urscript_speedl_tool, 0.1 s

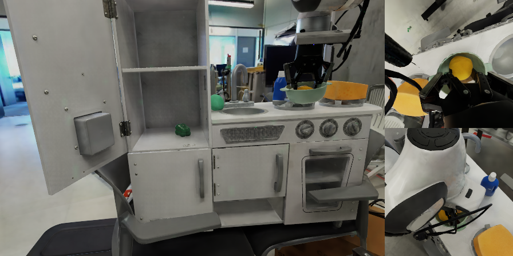R 360 72 701, -1 100 7, -97 -3 24, 52. Camera 215, -1 24 97, 100 5 0

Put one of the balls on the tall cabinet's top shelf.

speedl(in_tool([0.000, 0.000, 0.000, 0.00, 0.00, 0.00]), a=5)
rq_move(220)
